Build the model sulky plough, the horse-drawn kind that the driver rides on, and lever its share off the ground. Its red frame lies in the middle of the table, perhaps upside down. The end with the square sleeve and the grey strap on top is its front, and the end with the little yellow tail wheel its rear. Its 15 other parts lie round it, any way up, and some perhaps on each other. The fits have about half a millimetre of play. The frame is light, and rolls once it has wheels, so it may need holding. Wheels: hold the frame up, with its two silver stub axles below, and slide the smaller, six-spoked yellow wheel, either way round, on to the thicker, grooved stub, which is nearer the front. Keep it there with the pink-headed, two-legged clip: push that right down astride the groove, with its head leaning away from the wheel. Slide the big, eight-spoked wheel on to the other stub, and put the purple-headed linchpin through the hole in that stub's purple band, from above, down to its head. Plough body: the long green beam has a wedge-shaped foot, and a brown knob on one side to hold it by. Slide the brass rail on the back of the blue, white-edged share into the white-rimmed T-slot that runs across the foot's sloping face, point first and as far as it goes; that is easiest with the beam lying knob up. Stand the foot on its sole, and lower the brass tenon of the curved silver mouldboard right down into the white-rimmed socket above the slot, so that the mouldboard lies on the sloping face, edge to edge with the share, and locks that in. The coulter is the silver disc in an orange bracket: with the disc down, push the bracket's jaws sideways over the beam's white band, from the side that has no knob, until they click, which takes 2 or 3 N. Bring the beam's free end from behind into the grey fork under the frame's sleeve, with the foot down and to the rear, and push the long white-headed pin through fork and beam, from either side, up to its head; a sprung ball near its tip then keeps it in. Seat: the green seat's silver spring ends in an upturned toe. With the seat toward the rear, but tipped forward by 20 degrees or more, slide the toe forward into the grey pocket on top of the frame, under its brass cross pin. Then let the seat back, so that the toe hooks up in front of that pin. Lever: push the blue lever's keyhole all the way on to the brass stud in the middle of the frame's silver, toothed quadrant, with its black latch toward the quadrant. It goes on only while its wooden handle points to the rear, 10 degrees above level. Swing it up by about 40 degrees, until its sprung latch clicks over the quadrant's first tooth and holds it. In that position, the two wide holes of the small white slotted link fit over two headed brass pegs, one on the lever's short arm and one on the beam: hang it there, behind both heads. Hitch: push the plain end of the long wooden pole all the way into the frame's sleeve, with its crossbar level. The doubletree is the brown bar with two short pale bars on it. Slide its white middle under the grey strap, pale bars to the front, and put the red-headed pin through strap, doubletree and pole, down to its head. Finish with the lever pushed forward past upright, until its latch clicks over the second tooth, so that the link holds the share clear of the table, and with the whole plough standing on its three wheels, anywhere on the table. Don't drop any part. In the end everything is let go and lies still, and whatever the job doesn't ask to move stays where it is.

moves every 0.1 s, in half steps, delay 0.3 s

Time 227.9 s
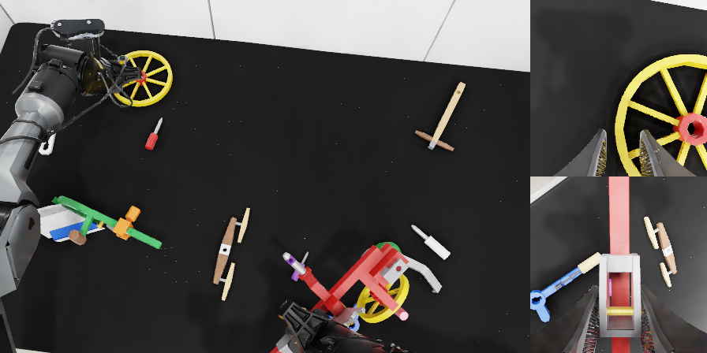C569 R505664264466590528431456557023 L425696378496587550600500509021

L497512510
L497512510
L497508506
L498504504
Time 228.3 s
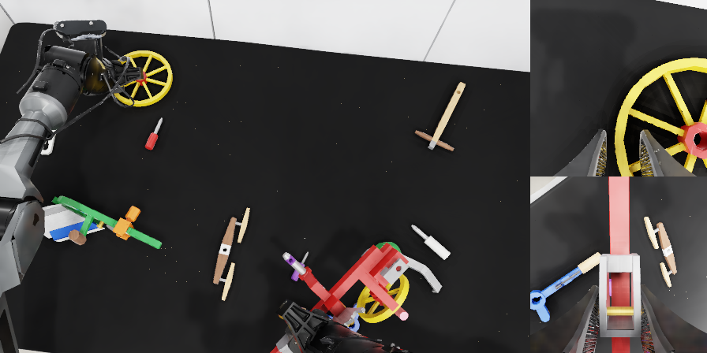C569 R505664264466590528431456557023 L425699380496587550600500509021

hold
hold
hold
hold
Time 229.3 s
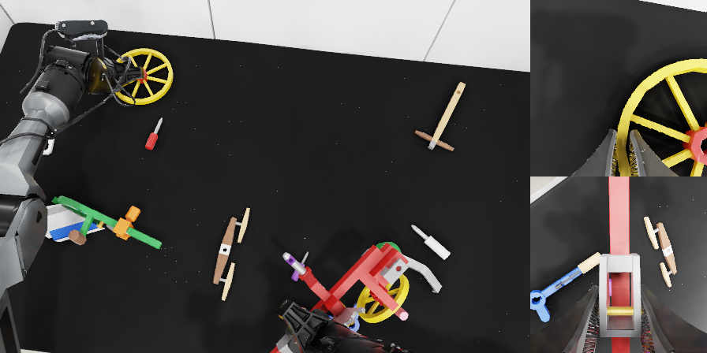C569 R505664264466590528431456557023 L425700381496586551600500509008

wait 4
L500482498
L500464496
L522458480495502494494
L547454467495504486494
L544462474497504486494
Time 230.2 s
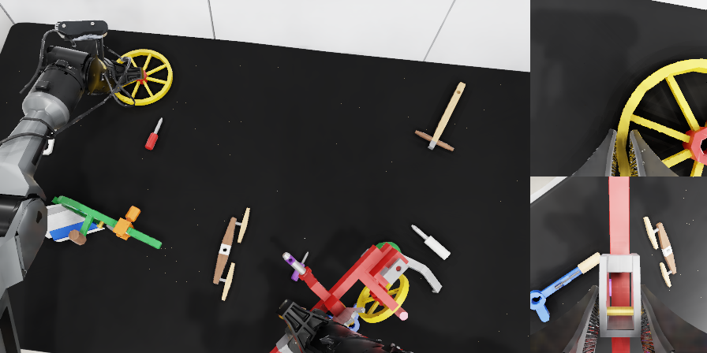C569 R505664264466590528431456557023 L424700381495586550600500509008

L555478463493506485494
L566490452488508481494
L575492441486508479494
L558492456490506483494
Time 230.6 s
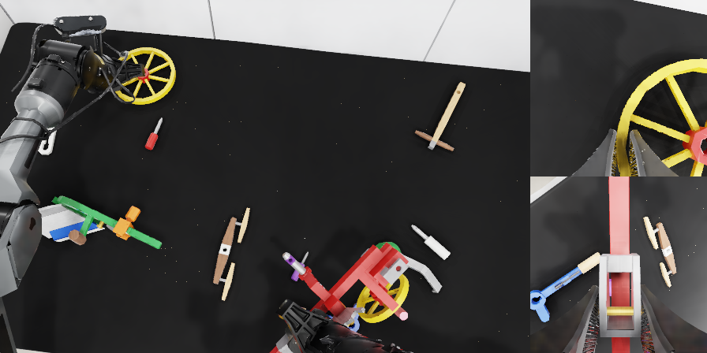C569 R505664264466590528431456557023 L428694377500588548600496508008

L558488456492506483494
L560486450490508481494
L569486439488508479494
L554486455493506485494
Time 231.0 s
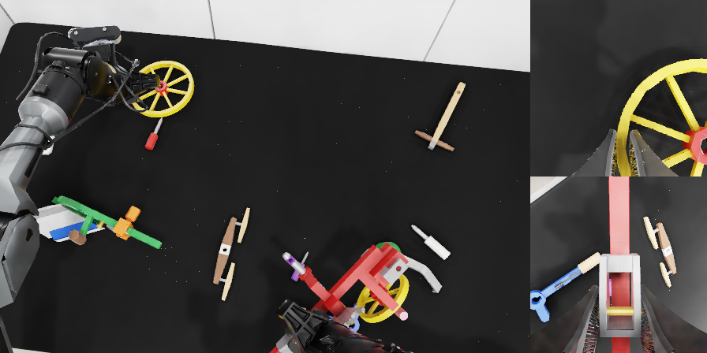C569 R505664264466590528431456557023 L437694369509590542599487506008

L554486453490506483494
L557484446490508481494
L566482436488508479494
L554484451490506483494
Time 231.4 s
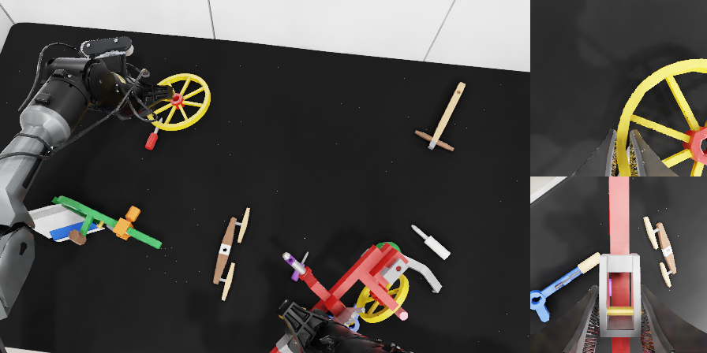C569 R505664264466590528431456557023 L445692361518591536598479504008

L553484449490506483494
L555482441490508481494
L562480430488508479494
L547482449491508485494
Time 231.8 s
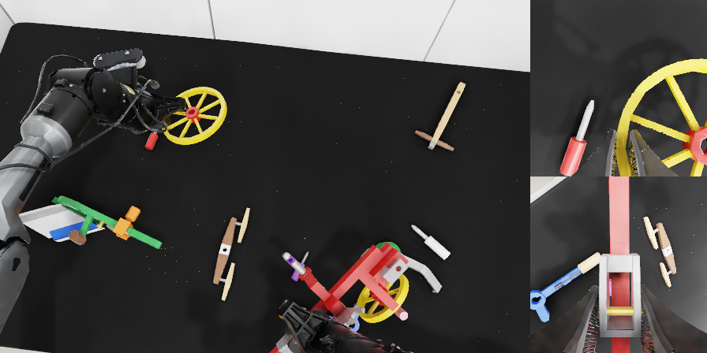C569 R505664264466590528431456557023 L453691353528591531595470503008

L547482447490506483494
L551480439490506481494
L557478426488508477494
L547480445490508483494
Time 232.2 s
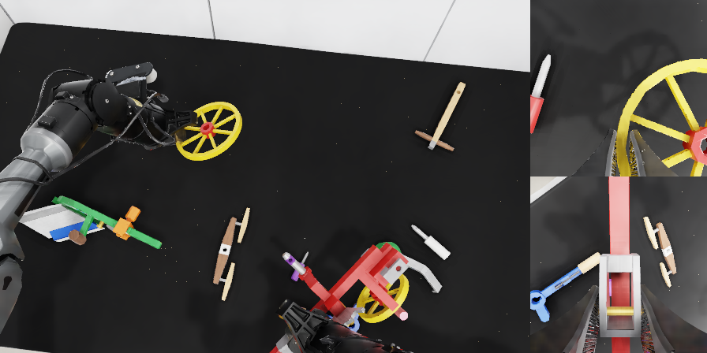C569 R505664264466590528431456557023 L461688344537590525592462502008

L545478444490508483494
L546476437488506481494
L553474423486508477494
L543480442490506483494
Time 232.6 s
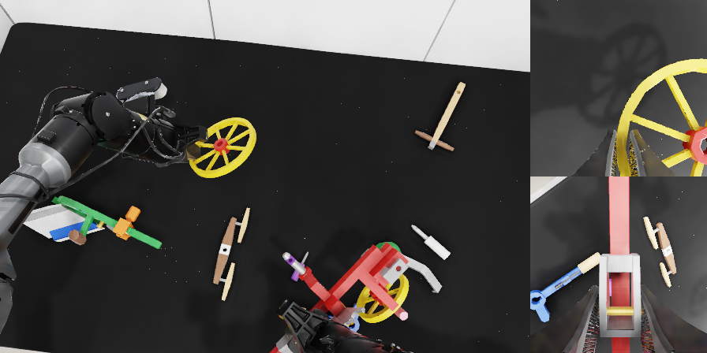C569 R505664264466590528431456557023 L467686335545587519589454502008

L541478440490506483494
L542474434488506481494
L547470421486508477494
L537476442490506481494
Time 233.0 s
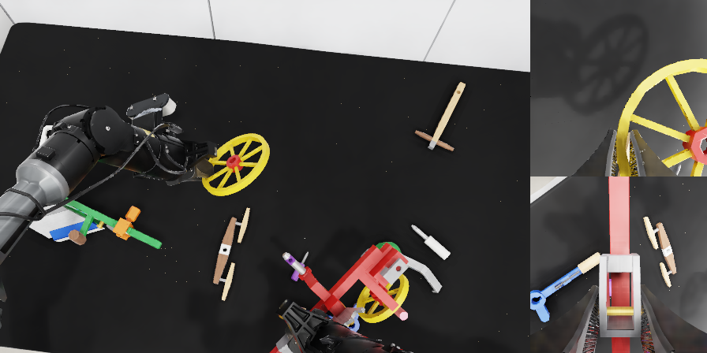C569 R505664264466590528431456557023 L474683326553584513584446503008

L536476438490506481494
L538472432488506479494
L543468420486508475494
L535472441490506481494
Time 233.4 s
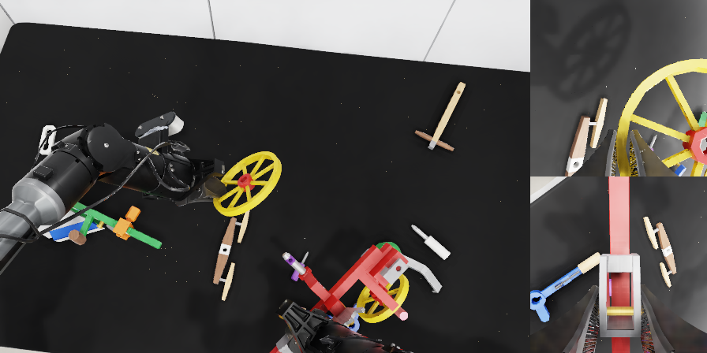C569 R505664264466590528431456557023 L479680316561579508579439504008

L530472439490506481494
L528472437488506481494
L528472435488506479494
L527472441490506481494
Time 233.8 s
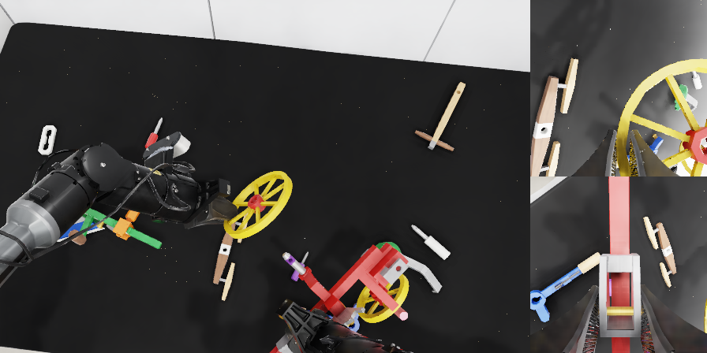C569 R505664264466590528431456557023 L484676306569573502573432507008

L524476454493504485494
L520480460493504487494
L517484464493504489494
L515486468495504490494
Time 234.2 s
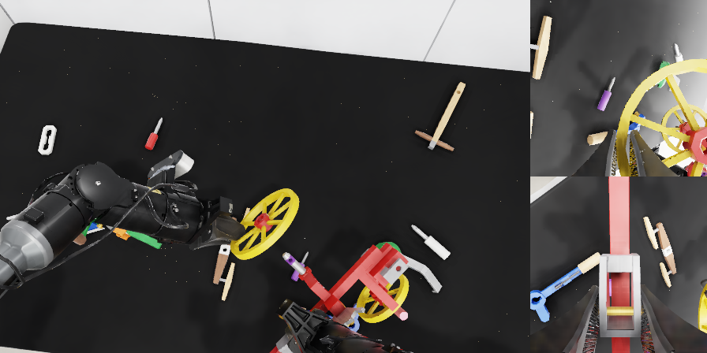C569 R505664264466590528431456557023 L486674299574567498567427509008

L513484471495504490494
L514484475495504490494
L514486475495504490494
L514490477497504492494
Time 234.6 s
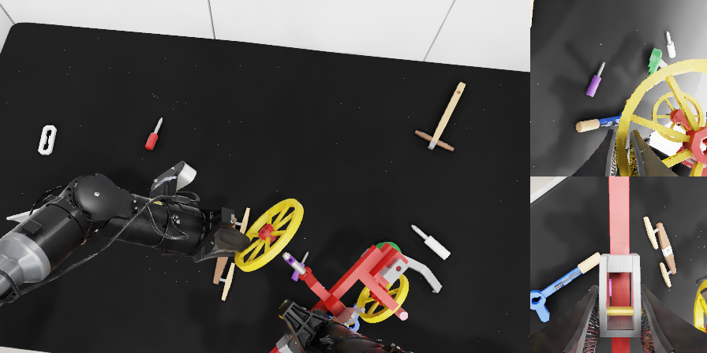C569 R505664264466590528431456557023 L489672294577564496564424511008

L514492479497504494494
L513494485500504496494
L509492491
L508492495
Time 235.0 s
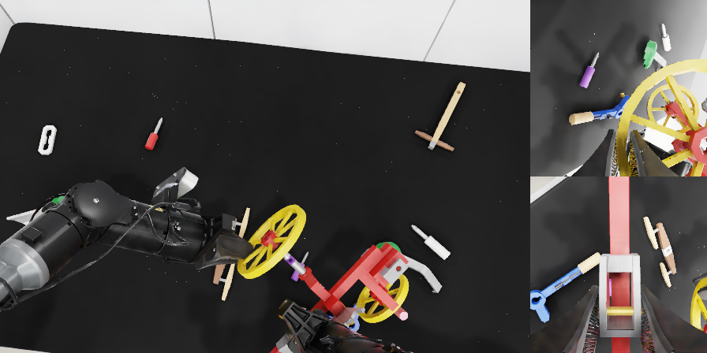C569 R505664264466590528431456557023 L489671291578562495562422512008

L506492495
L506492495
L506494495
L506494497
L504496498
hold
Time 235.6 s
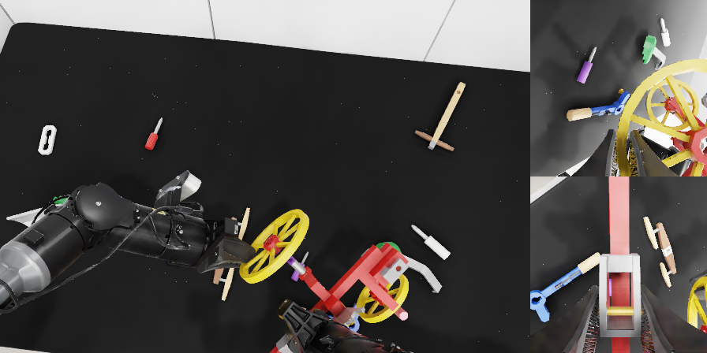C569 R505664264466590528431456557023 L490671290579561494562422512008

hold
hold
hold
L502500498
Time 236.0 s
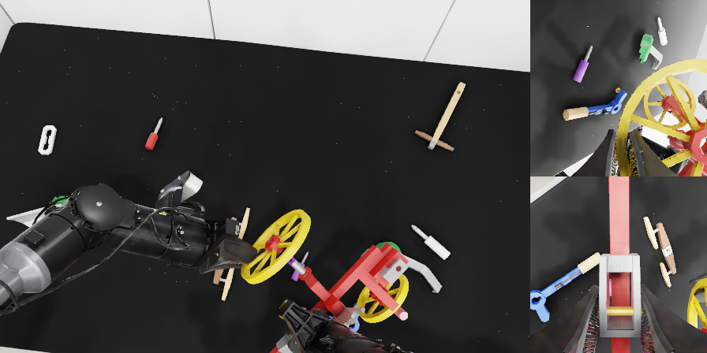C569 R505664264466590528431456557023 L491670290579561494561421511008

L502500496498502498494
L504502496
L503502494
L505506493
L505506491
L505508493
L506508495
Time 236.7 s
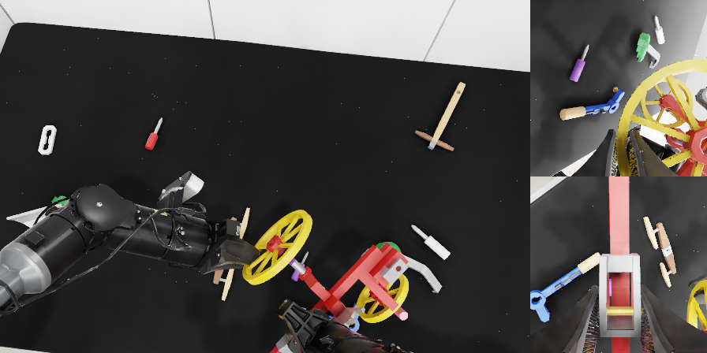C569 R505664264466590528431456557023 L492670289580560493560421511008

L504508498
L504510500
L506510499
L506510497
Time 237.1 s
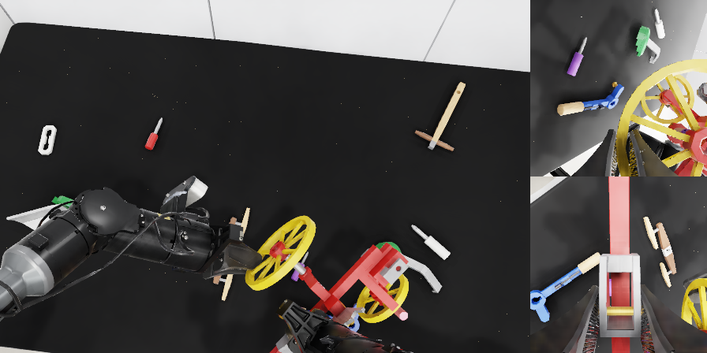C569 R505664264466590528431456557023 L493670288580559492560421511008

L506510495
L505512493
L505510493
L504510496
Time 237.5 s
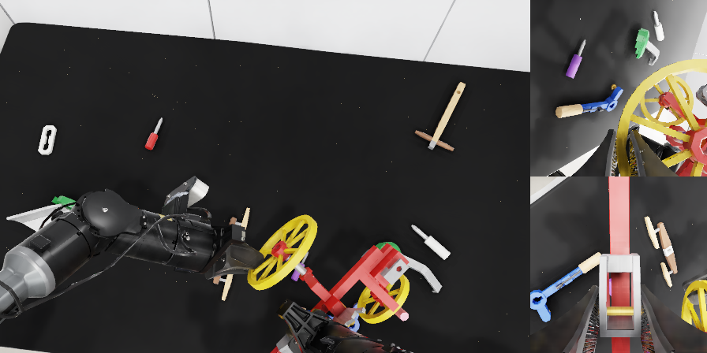C569 R505664264466590528431457558023 L493670288580559493560420511008

L504510496
L503510494
L501510494
L501508494
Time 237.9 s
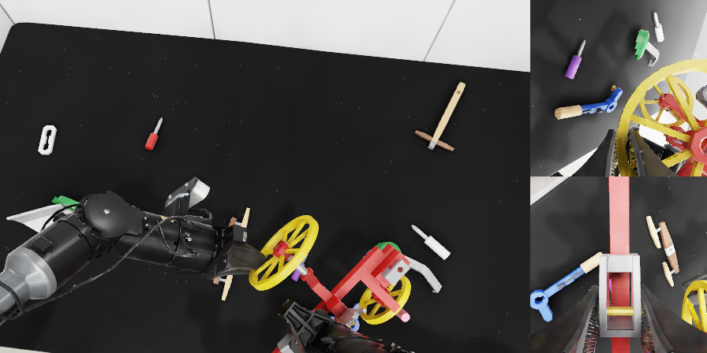C569 R506664264467590527431457558023 L494671288580559494559420511008

L501508494
L502506496
L502506496
R496496500 L502504496
R496496500
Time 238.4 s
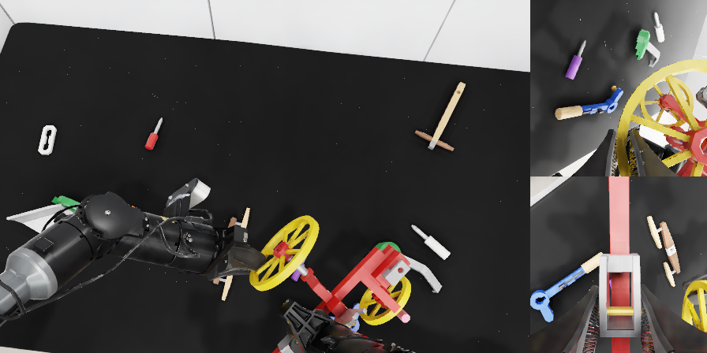C569 R506664264467590527431457559023 L494671288580559494560421511008

R496494502
R496494502
R496496502 L498500500
R496496500 L496500500
R496496500 L494500503
R496496502 L492498505
R498496502 L492500505
R498496500 L492500505
L494502505
L496502502
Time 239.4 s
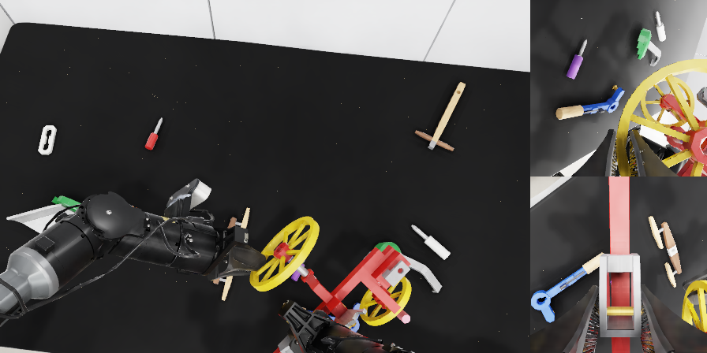C569 R506664264467591527431458558023 L494672287580559493560421512008

L498504500
L500504498
L502506498
L504506496
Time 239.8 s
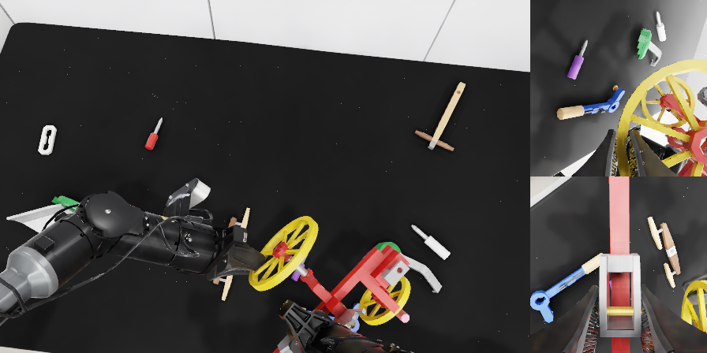C569 R506664264467590527431457558023 L494672288580559493560421511008

L502506496
L502506496
L500504498
L500504496
L500504496
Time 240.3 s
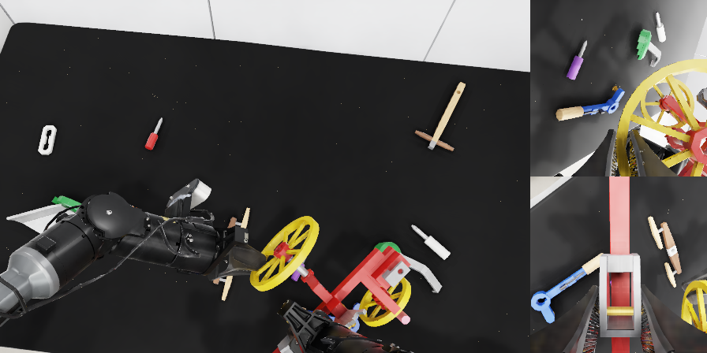C569 R506664264467591527431457559023 L494672288580559494560421512007

L500504496
L500504498
L500504498
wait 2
L498500500
L494498503
L492498505
L491496507
L489494507
R508506499496504496490 L487490515
R514512497493506495490 L486492521
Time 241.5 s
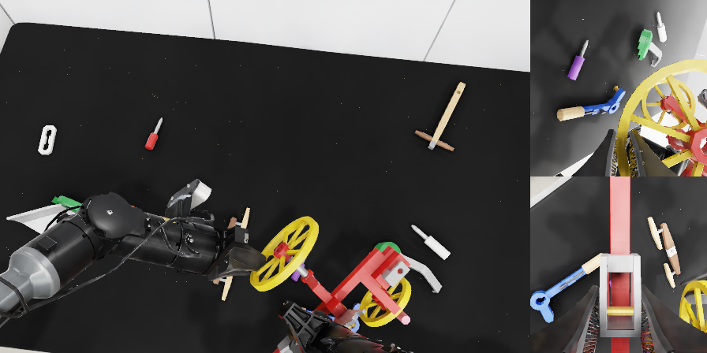C569 R505664264466590528430456557023 L494672287580559493560421511008

R514510497493506495490 L488492521
R512510497495506494490 L488492521
R512510495495506494490 L488492519
R512510497495506494490 L488492521
R512510499495504494490 L490492521
R512510499495504494490 L492494519502494502494
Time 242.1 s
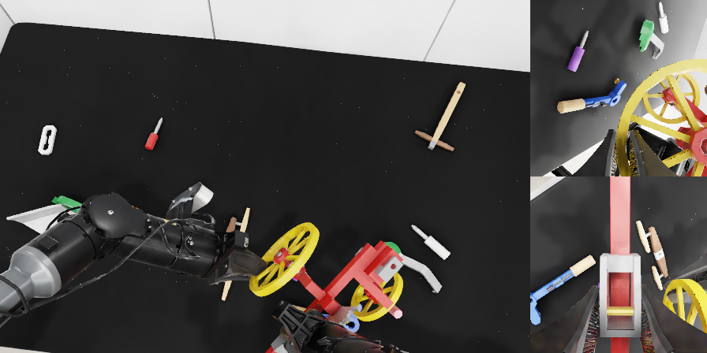C569 R504663264463589529430454554023 L494672286580559490560421511008

R512512499497504494490 L494496517502494502494
R510512499498504496490 L496496516502494500494
R510512499496504496490 L495498514500494500494
R510510497496504496490 L497498510
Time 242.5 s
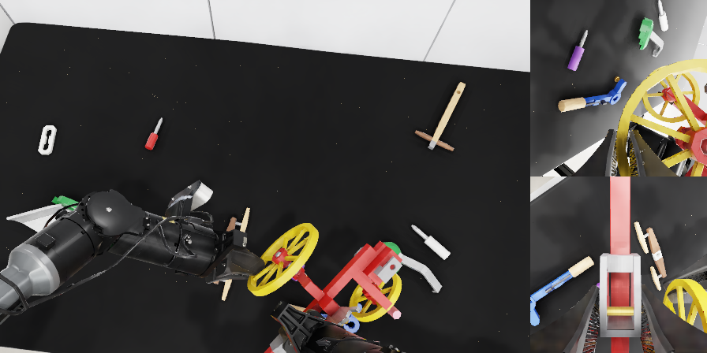C569 R503662264463588529431453555023 L493672286580559489560421510008

R510510495496502496490 L497498508
R510512495496502496490 L497498508
R510512495496502496490 L499498508
R510510495496502496490 L499500508
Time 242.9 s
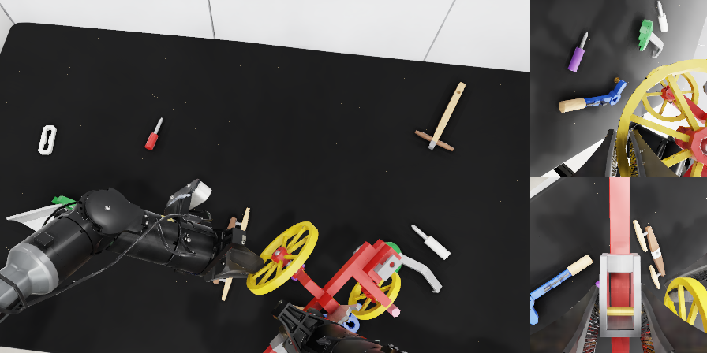C569 R503662265463588529431453555023 L493671286580559489560421510008

R510512495496502496490 L499500508
R510512495496502496490 L499500508
R510512495496502496490 L499500506
R510510495496502496490 L499500506
R510510495496502496490 L499500506
R510512495496502496490 L499500506
R510512495496502496490 L499500506
R509510493496502496490 L508506497
R509510493496502496490 L517512490
R509512493496504496490 L523516486
R504506496 L521514484
R488494501502496504490 L524510476
R482488504507494507490 L527504469498506496494
R482488504507494507490 L525500471500506496494
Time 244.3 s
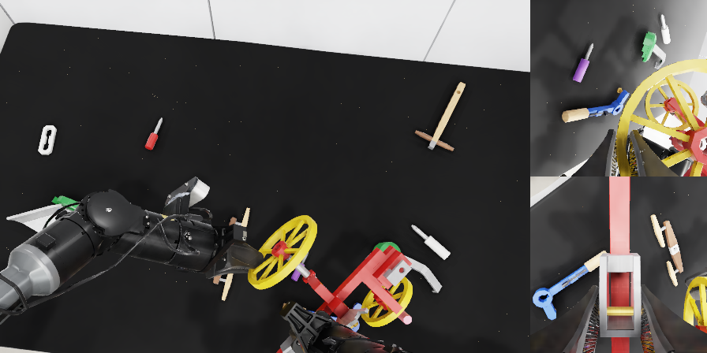C569 R507665264468591527430458558023 L493673288579561494561422512008

R484490503505496506490 L525502471500506496494
R486490503504496504490 L527502467498508496494
R488490503504494504490 L525502466498508496494
R488490503504494504490 L528504461498510496494
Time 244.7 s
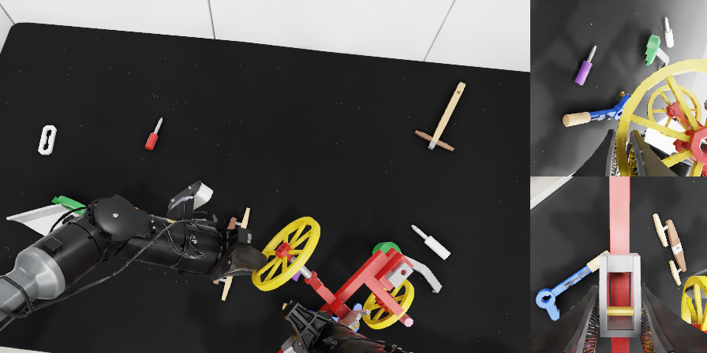C569 R507665264469591527431459560023 L494675288579561496561422513008

R488490503504494504490 L530506457498510496494
R488492503504494504490 L528506455498512496494
R488490505504494504490 L526506455498514496494
R486490505505494506490 L524504456498516496494
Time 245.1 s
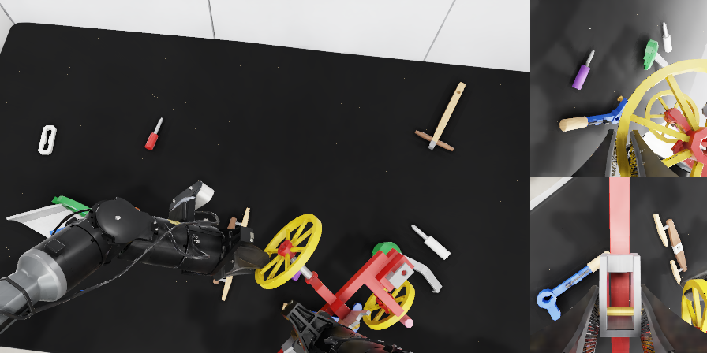C569 R507665264469591527432459560023 L495675289579561498561422514008

R488490505505496506490 L524504454496516496494
R488492505503498506490 L522504452496518498494
R488492505503498506490 L522504452496518498494
R488492505 L522502454496516496494
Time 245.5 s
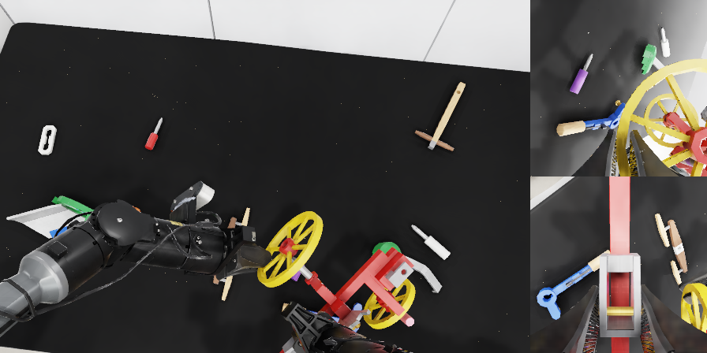C569 R507665263469591527430459559023 L496675289579561500560421515008

R490492505 L520502454496516496494
R490492505504498504490 L520502454496518496494
R490492505504498504490 L520502456498518498494
R490492505505498506490 L520502456498518498494
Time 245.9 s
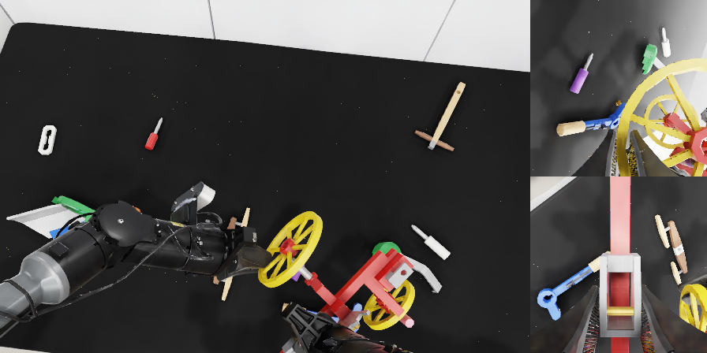C569 R507665263469591526430459559023 L496675289579561500560422515008

R490492505 L520500456498518498494
R490492505 L520500456496518498494
R490492505 L520500456496518498494
R490492505 L520500456496516496494
R490492505 L520500456498518496494
R490492505 L518500456498518498494
R490492505 L518500456498518498494
R490492505 L500500500500500500494
R490492505
R490492505 L503500494
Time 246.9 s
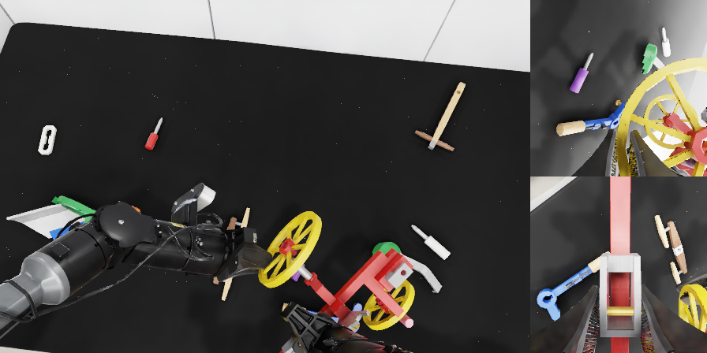C569 R507665263469591526430459559023 L496675289579561500560422515008

R508504499496506496490 L505500489
R531526491487512487490 L505498491
R535530489487512485490 L505498491
R529526489489510487490 L505498491
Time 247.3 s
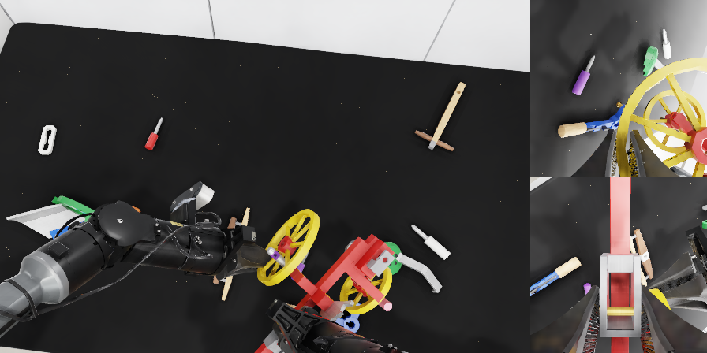C569 R501660266459586531431449551023 L496676290579561500560422516008

R525522492491508489490 L503498494
R518516494493504493490 L502498496
R510508499
R504504502
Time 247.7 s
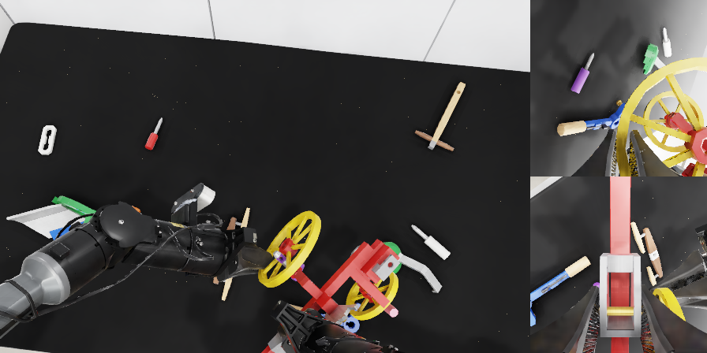C569 R503662265462588529431452554023 L496676289579561500560422515008

hold
hold
hold
L498498502
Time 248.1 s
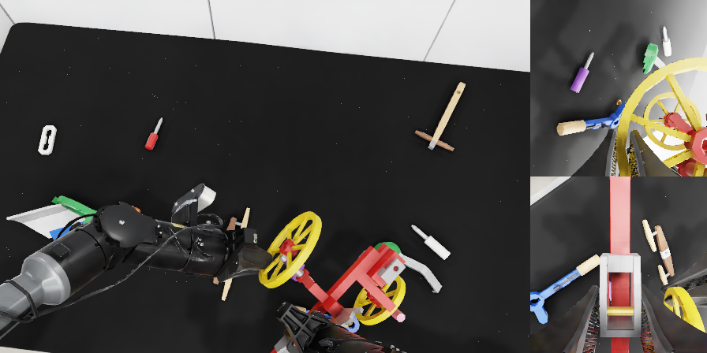C569 R505663264465590528430456556023 L496676289579561500560422515008

L497498508
L491494513
L485488515
L480484518
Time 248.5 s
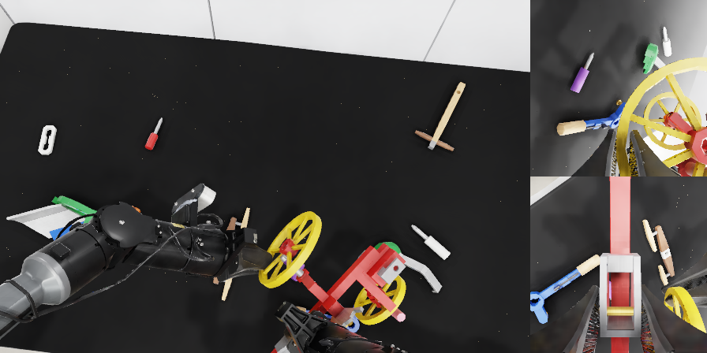C569 R505664264465590528430456556023 L496676289579561500560422515008

L479484516500502502494
L480480506500506502494
R496498496 L482474500498508504494
R496498496 L482470496498510504494
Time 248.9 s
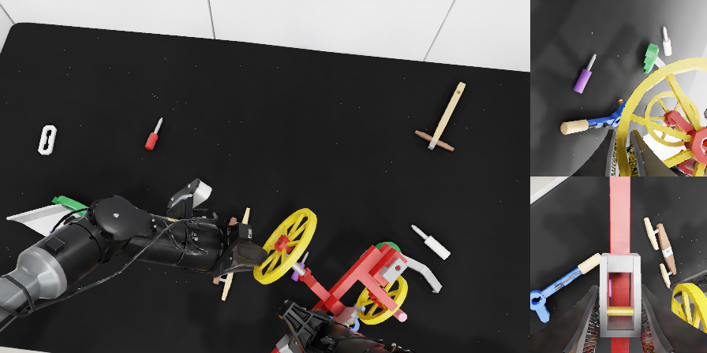C569 R505664264466590528431456557023 L495675290579561498560422515008

R496498498 L481470494498510504494
L489478495500506502494
L498484498
L504488502
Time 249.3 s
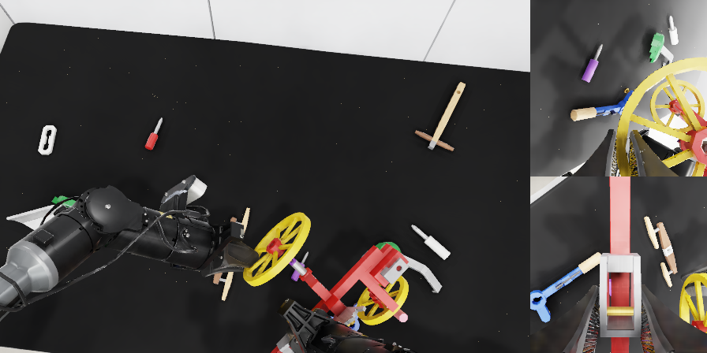C569 R506664264466590528431456558023 L491673289577563492564424512008

L506490503
L508492503
L508494503
L507494507
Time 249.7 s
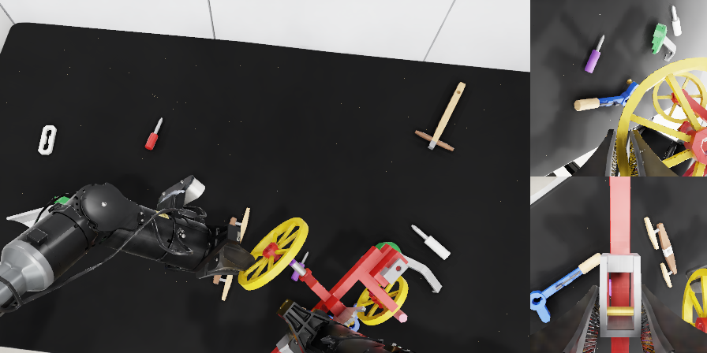C569 R505664264466590528431456557023 L490672287576564489565425511008

L503494510
L503494512
L503494510
L503494510
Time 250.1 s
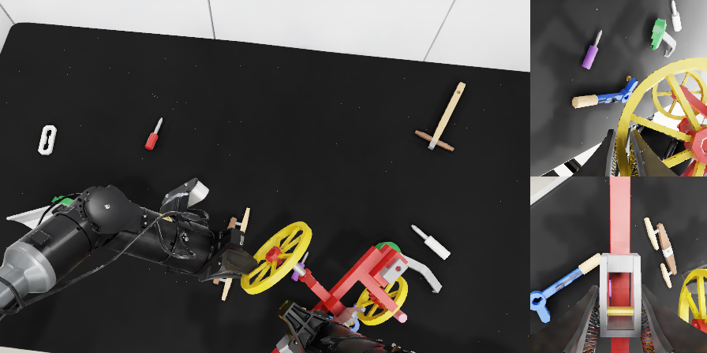C569 R505664264466590527431456557023 L491672286576564488565425510008

L501494508
L501496506
L500498504
hold
hold
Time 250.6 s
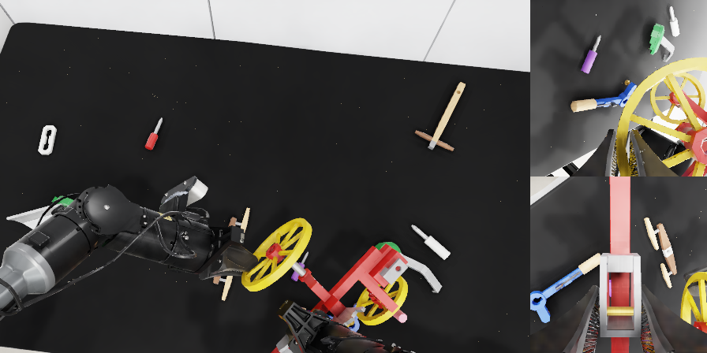C569 R505664264466590527431456557023 L491672287576564490565425510008

hold
L502500502
L502502504
L505502506
L507504505
L507502505
L507502505
L504502504
L504500504
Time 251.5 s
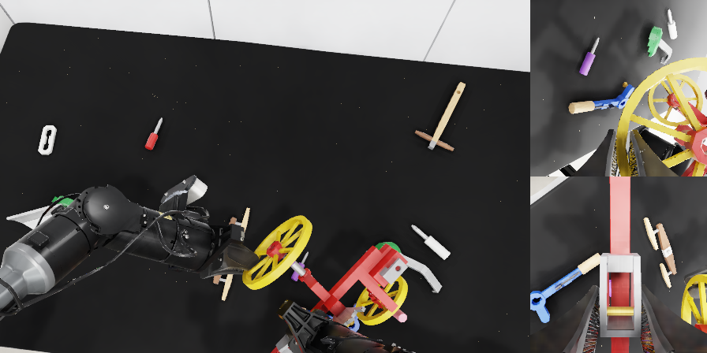C569 R505664264466590528431456557023 L491671288576564491564424511008

L504500504
L504500504
L504500502
hold
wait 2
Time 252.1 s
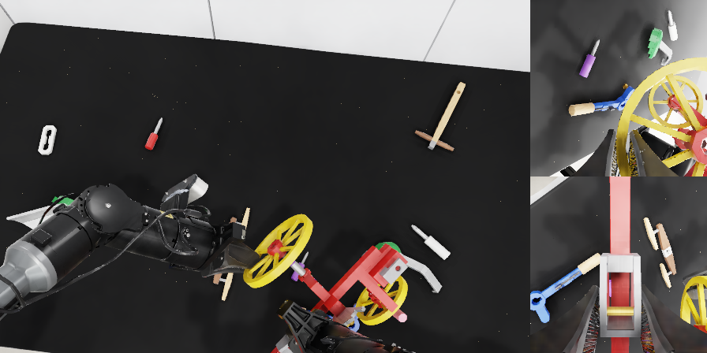C569 R505664264466590528431456557023 L492672288576564491565424511008

hold
L502502498
L502502498
L502502498
L502504498
L504504498
L504506496
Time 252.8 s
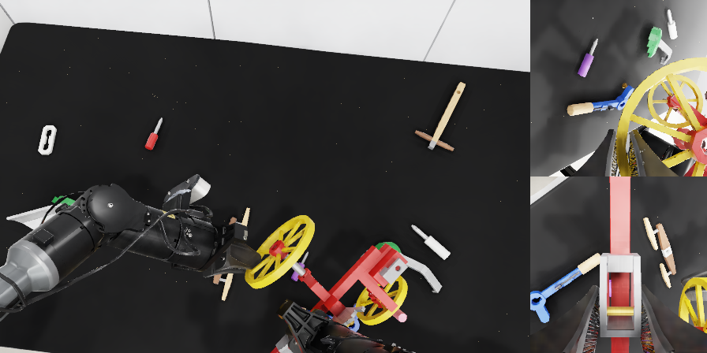C569 R505664264466590528431456557023 L492672288576564491565424511008

L504506496
L502506496
L502506496
L499506494
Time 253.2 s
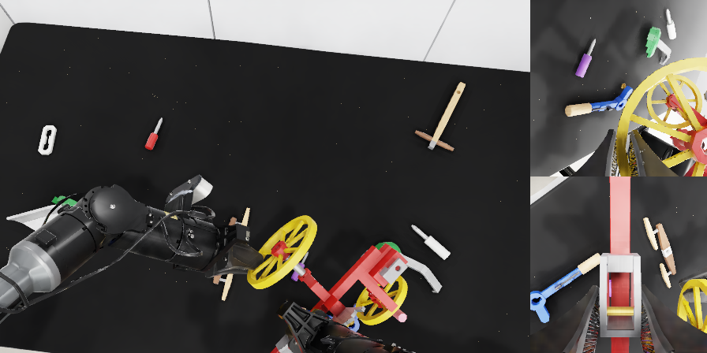C569 R505664264466590528431456557023 L493672288577564491564424511008

L499506494
L499506494
L499504494
L500504496
L498504498
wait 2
